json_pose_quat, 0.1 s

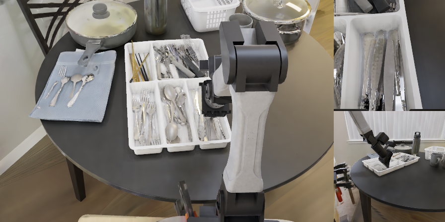R 397 28 42, 65 5 -76, 7 -100 -1, 8. Camera -354 125 819, 70 3 -71, 5 -100 0
{"arm": {"position": [0.397, 0.028, 0.042], "rotation": [0.015, -0.937, -0.030, -0.347], "gripper": 0.008}}

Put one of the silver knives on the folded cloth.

{"arm": {"position": [0.404, 0.029, 0.094], "rotation": [0.016, -0.931, -0.030, -0.364], "gripper": 0.000}}
